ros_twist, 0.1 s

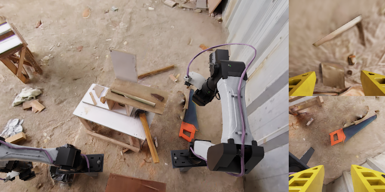R 199 -277 510, 24 7 -97, 74 -66 13, 35. L 32 638 22, 1 5 -100, 88 46 3, 59. Camera -174 -24 1132, 53 -3 -85, -5 -100 0

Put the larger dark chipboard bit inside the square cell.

right_twist: {linear: {x: 0.000, y: 0.000, z: 0.000}, angular: {x: 0.00, y: 0.00, z: 0.00}}
right_gripper: {position: 0.035}
left_twist: {linear: {x: -0.001, y: 0.009, z: 0.003}, angular: {x: 0.03, y: 0.00, z: 0.00}}
left_gripper: {position: 0.059}
